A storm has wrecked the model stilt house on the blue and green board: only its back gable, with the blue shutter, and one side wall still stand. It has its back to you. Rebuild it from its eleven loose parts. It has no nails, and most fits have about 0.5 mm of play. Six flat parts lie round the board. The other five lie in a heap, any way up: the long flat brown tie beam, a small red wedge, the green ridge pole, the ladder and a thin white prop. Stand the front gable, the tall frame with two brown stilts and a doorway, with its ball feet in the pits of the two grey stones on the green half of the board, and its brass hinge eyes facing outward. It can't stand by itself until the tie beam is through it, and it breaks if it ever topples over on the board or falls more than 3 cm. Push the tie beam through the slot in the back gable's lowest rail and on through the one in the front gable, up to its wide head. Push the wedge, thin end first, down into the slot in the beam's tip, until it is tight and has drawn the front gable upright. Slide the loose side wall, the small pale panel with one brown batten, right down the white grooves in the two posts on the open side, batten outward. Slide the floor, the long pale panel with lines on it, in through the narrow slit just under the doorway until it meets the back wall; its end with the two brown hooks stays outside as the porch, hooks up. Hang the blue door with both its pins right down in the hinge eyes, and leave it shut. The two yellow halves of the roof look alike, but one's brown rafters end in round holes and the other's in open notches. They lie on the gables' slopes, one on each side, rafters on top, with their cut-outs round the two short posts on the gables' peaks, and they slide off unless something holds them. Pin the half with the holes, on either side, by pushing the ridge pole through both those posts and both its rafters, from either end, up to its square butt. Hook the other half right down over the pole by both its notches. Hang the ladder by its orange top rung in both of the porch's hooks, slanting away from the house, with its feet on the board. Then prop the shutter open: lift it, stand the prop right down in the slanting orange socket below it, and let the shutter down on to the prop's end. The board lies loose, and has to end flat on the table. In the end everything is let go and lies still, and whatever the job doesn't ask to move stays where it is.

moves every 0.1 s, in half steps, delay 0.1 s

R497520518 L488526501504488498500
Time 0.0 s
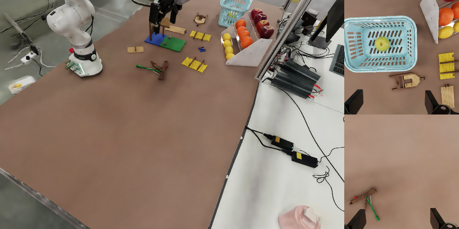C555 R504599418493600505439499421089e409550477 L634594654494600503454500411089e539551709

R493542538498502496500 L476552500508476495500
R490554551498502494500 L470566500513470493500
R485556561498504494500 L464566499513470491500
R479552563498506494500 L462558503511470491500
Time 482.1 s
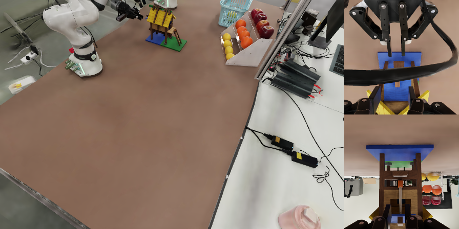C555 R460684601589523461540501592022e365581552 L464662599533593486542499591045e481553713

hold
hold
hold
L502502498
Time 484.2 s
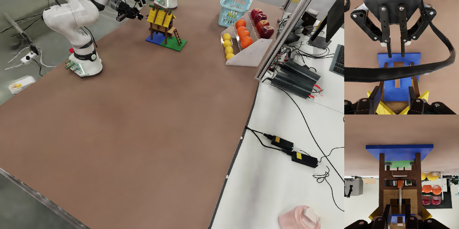C555 R460684601589523461540501592022e365581552 L463661599533593487542498591045e482553712

done
